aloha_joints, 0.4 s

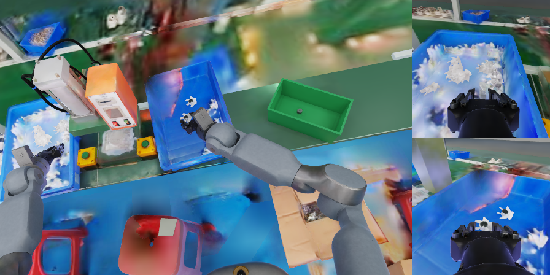R joints -4 76 -42 65 65 -27 18, 718 87 34, 69 42 -59, 52 -85 0, 40. L joints 9 -34 25 -46 -70 27 6, 705 619 30, 73 12 -67, 16 -99 0, 34. Camera 152 -35 972, 44 5 -90, -15 -98 -13
[0.157, -0.602, 0.431, -0.795, -1.228, 0.472, 0.101, 0.33, -0.077, 1.320, -0.725, 1.139, 1.135, -0.464, 0.306, 0.38]

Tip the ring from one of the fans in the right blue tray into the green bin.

[0.153, -0.601, 0.432, -0.790, -1.226, 0.473, 0.107, 0.41, -0.077, 1.321, -0.728, 1.136, 1.131, -0.462, 0.299, 0.00]
